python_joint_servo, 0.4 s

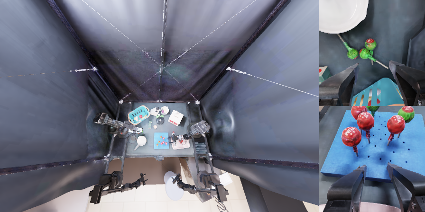R joints 31 12 61 29 -48 -10, -134 -98 29, -11 88 -47, 99 13 1, 32. L joints -12 -27 53 0 63 81, -31 283 91, 0 -1 -100, 6 100 -1, 49. Camera -252 44 1246, 44 -3 -90, 0 -100 3
right.servo_j([0.533, 0.216, 1.059, 0.510, -0.840, -0.176])
right.gripper.move(0.032)
left.servo_j([-0.206, -0.470, 0.929, -0.001, 1.099, 1.410])
left.gripper.move(0.049)

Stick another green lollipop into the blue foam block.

right.servo_j([0.531, 0.217, 1.062, 0.509, -0.837, -0.171])
right.gripper.move(0.031)
left.servo_j([-0.202, -0.436, 0.951, -0.007, 1.041, 1.420])
left.gripper.move(0.050)
